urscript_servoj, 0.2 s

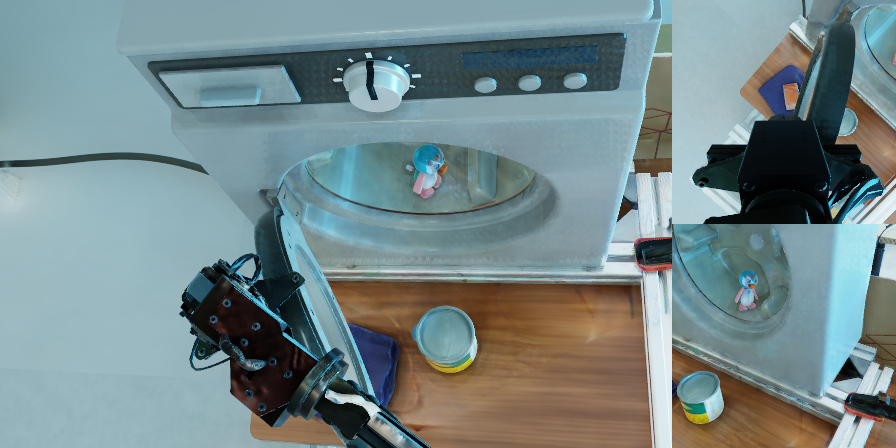R joints 57 -16 5 -4 81 14, 154 227 333, 22 24 -95, 68 -73 -2, 0. Camera -1 -5 939, 36 26 -90, 11 -97 -23
servoj([0.9975, -0.2854, 0.0956, -0.0663, 1.4138, 0.2473])
rq_move(255)

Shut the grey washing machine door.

servoj([0.8760, -0.4028, 0.2146, -0.1172, 1.3552, 0.3258])
